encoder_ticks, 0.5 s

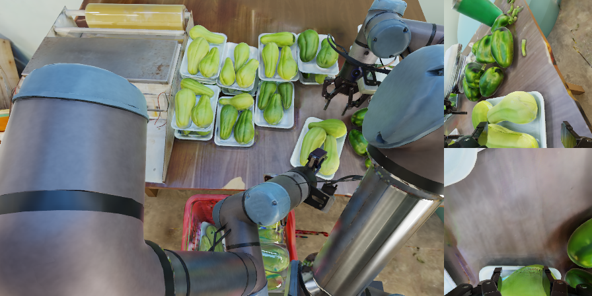R joints 76 -59 86 -95 -88 -174, 579 -300 63, -36 14 -92, -35 -94 0, 52. L joints 11 -65 132 -201 -66 -129, 347 -216 85, 52 -55 -65, -64 24 -72, 87. Camera 74 2 752, 44 8 -89, 9 -100 -5
2911,1379,3026,966,1052,73,52,2173,1312,3545,-243,1294,576,87

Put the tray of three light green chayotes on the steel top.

2909,1391,3044,936,1052,74,52,2171,1350,3551,-286,1294,576,87
